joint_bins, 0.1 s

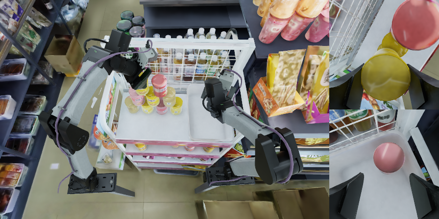R joints 17 79 43 -3 36 27, 364 -290 133, 77 -38 -51, -45 -89 -1, 77. L joints -27 110 118 -65 23 32, 376 61 264, 27 -57 -77, -91 -41 -2, 63. Camera -101 -22 896, 46 -1 -89, -5 -100 -1

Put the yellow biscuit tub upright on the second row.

128 128 128 128 128 128 222 128 128 128 128 128 128 155
